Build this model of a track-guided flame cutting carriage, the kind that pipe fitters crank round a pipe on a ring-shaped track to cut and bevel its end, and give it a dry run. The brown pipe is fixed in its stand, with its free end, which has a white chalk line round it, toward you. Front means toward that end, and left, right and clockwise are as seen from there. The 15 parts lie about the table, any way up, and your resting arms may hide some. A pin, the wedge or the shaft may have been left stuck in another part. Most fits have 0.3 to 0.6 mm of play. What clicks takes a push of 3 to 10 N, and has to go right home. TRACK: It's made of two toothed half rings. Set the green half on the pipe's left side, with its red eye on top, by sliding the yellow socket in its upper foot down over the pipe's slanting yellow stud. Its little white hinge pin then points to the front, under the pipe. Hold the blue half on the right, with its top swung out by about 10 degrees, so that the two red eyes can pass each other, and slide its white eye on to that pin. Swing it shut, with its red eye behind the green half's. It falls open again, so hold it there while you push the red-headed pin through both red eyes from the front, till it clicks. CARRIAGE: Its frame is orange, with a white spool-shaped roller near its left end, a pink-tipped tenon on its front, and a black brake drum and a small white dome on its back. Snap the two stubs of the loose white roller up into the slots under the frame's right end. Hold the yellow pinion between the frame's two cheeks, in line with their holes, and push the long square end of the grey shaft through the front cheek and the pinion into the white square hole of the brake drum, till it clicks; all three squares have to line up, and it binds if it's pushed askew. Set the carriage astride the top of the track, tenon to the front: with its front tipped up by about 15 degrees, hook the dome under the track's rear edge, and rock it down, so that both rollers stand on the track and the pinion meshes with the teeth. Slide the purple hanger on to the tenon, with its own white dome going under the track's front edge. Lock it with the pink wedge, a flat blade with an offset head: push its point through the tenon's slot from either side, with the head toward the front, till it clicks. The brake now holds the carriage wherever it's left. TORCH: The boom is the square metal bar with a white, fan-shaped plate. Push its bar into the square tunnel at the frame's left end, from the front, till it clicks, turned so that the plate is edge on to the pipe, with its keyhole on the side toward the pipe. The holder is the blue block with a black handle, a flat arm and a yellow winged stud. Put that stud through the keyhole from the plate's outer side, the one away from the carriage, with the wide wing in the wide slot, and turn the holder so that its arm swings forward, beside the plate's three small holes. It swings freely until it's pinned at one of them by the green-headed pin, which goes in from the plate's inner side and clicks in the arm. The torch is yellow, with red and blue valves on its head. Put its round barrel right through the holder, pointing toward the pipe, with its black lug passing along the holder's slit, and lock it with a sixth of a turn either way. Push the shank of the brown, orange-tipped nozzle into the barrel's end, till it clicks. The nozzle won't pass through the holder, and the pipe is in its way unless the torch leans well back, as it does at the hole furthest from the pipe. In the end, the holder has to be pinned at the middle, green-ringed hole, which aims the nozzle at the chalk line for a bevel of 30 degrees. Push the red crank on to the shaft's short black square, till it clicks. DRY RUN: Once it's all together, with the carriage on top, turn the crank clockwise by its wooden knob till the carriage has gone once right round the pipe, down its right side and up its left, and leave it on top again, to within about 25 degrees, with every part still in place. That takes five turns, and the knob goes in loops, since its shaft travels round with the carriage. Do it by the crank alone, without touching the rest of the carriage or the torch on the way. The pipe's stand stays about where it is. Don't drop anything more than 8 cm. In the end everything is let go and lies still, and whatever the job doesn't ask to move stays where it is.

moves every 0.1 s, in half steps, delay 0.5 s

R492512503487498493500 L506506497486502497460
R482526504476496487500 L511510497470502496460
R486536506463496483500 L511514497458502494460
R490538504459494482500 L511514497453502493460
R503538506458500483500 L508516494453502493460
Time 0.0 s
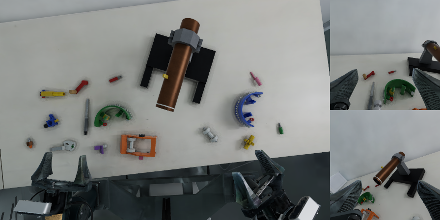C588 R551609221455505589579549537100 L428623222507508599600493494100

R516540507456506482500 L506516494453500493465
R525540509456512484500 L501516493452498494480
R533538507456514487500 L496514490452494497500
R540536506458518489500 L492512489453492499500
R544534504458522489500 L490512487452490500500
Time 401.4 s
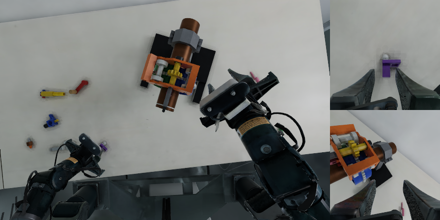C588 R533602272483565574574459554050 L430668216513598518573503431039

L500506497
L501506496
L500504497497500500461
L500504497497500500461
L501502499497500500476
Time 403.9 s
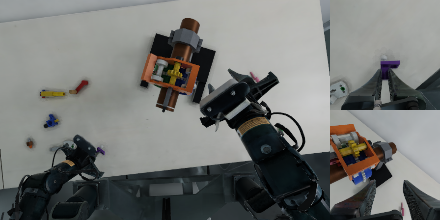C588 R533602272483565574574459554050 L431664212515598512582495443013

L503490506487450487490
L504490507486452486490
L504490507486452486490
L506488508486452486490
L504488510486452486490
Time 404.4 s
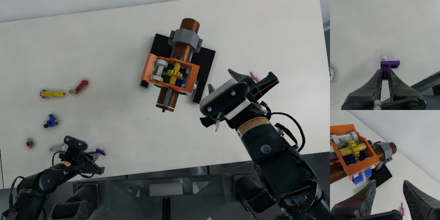C588 R533602272483565574574459554050 L432664211520598510595484473013

L506488511486452486490
L506490511484452484490
L506490514484452484490
L506490514484452484490
L506488514484452484490
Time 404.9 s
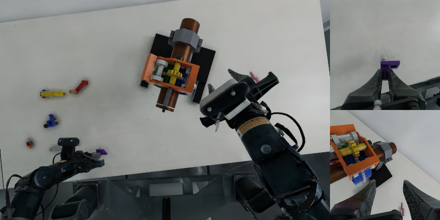C588 R533602272483565574574459554050 L434663210526596506596474507013

L506488514484452484490
L506488517483454486490
L506488517483454486490
L504488518482454484490
L504488518483454483490
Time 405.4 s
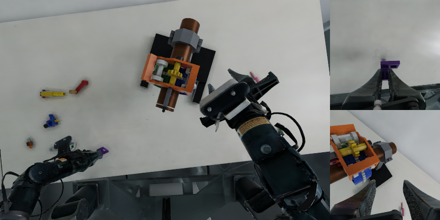C588 R533602272483565574574459554050 L435663210532595504587469537013

L506488520483454483490
L506488520482454484490
L504488521482454484490
L504486521482454484490
L501488518489470489490
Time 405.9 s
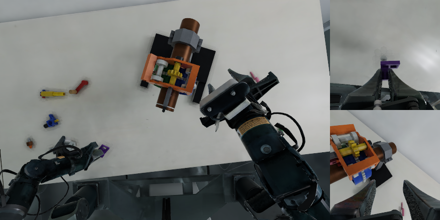C588 R533602272483565574574459554050 L437663212540592503568468567013

L500488514494484492490
L499488510499494496490
L497488508
L497490508
L497490508
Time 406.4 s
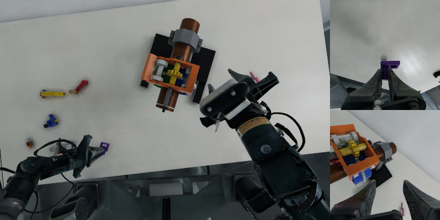C588 R533602272483565574574459554050 L439662214547588505540474588013

L499492507
L499494504
hold
hold
hold
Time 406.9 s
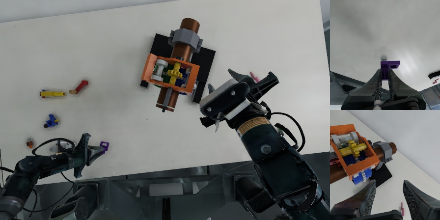C588 R533602272483565574574459554050 L440662215549587505533476591013

hold
L501498504494486494490
L503498508487472490490
L504498513483462486490
L507500516477458483490
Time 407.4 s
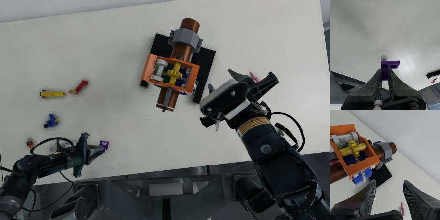C588 R533602272483565574574459554050 L439661216550586505533475591013

L506500517476458482490
L506500517476458482490
L506500517477458480490
L506500517477458480490
L504500518477458480490
L504500518476458479490
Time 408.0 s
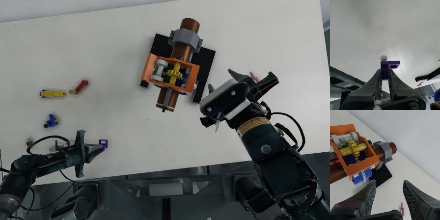C588 R533602272483565574574459554050 L440660218554584508512483598013

L503500520476458479490
L503500520476458479490
L503500520475460477490
L501500521475460477490
L501500521475460477490
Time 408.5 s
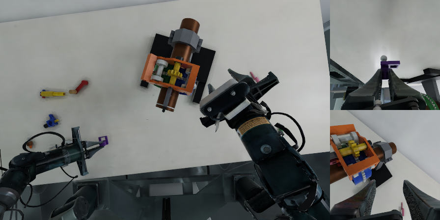C588 R533602272483565574574459554050 L440660222561578513482499598013

L501500521475460477490
L500502523476460476490
L500502523476460476490
L499502521475460475490
L499504521476460473490
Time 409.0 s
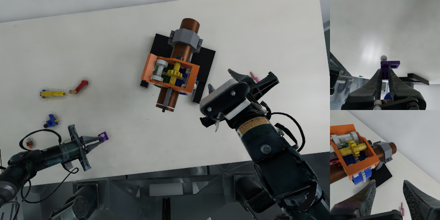C588 R533602272483565574574459554050 L440660227567572518456518588013

L499506521476460473490
L501506521477460472490
L504514513483470480490
L507520504489482486490
L510518496493492490490
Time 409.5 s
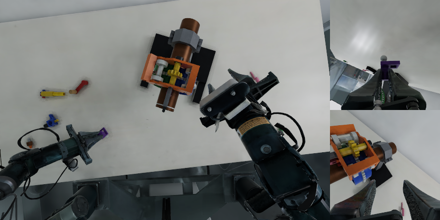C588 R533602272483565574574459554050 L439660232571566526438539568013

L507520493494496494490
L507520490
L507522490
L506520489
L504518490
